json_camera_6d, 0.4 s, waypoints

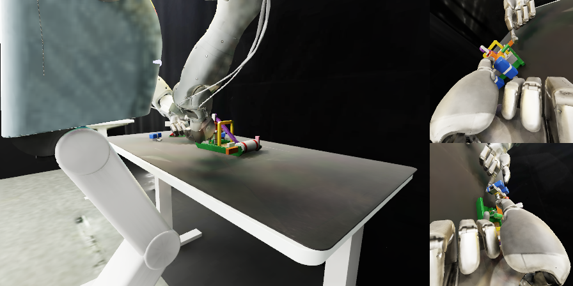R -59 -50 858, -30 4 95, -34 -94 -7, 31, tips -38 -76 202, -33 -111 201, -18 -75 101, 2 -78 93, 20 -85 82. L -94 -62 990, 47 13 -87, 2 99 16, 68, tips -56 63 199, -56 142 199, -21 77 100, 0 79 94, 18 86 83. Camera 200, 0 -98 -19
{"right": {"position": [-0.059, -0.050, 0.858], "rotation": [-0.892, 0.343, -0.295, -0.338, -0.939, -0.070], "gripper": 0.031, "thumb": [-0.038, -0.076, 0.202], "index": [-0.033, -0.111, 0.201], "middle": [-0.018, -0.075, 0.101], "ring": [0.002, -0.078, 0.093], "little": [0.020, -0.085, 0.082]}, "left": {"position": [-0.094, -0.062, 0.990], "rotation": [-0.882, 0.099, -0.462, 0.024, 0.986, 0.164], "gripper": 0.068, "thumb": [-0.056, 0.063, 0.199], "index": [-0.056, 0.142, 0.199], "middle": [-0.021, 0.077, 0.100], "ring": [0.000, 0.079, 0.094], "little": [0.018, 0.086, 0.083]}}

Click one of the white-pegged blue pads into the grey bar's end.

{"right": {"position": [-0.060, -0.050, 0.858], "rotation": [-0.892, 0.343, -0.295, -0.337, -0.939, -0.071], "gripper": 0.032, "thumb": [-0.038, -0.076, 0.202], "index": [-0.033, -0.111, 0.201], "middle": [-0.018, -0.075, 0.101], "ring": [0.002, -0.078, 0.094], "little": [0.020, -0.085, 0.082]}, "left": {"position": [-0.102, -0.065, 1.004], "rotation": [-0.882, 0.098, -0.462, 0.024, 0.986, 0.163], "gripper": 0.071, "thumb": [-0.056, 0.063, 0.199], "index": [-0.056, 0.142, 0.199], "middle": [-0.021, 0.077, 0.100], "ring": [0.000, 0.079, 0.094], "little": [0.018, 0.086, 0.083]}}
